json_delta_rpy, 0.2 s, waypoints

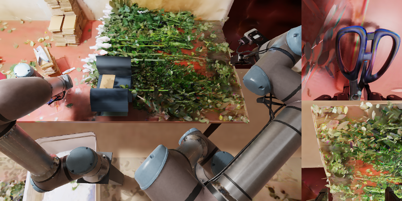R 378 -365 1214, 50 -1 -87, 1 100 -1, 88. L 444 677 835, 26 19 -95, -59 81 0, 25. Camera -127 3 1795, 47 2 -88, 4 -100 0

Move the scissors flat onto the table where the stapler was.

{"left": {"position": {"x": -1.9, "y": -2.5, "z": 2.2}, "rotation": {"roll": 0.1, "pitch": -0.3, "yaw": 0.0}, "grip": 0.01}}
